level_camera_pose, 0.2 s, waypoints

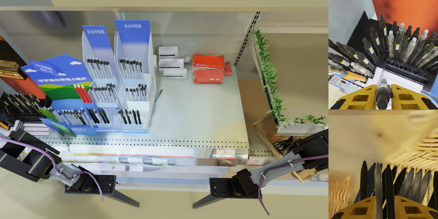R 646 970 316, 35 77 53, 63 23 -74, 14. L -657 684 369, -31 74 59, 93 10 35, 10. Camera 1033, -2 88 48, 100 2 0
R662743329535577553563523426014 L336671342469574559593510535010

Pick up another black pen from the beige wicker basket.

R664744329538577552566517427014 L337671343472574561594508533000
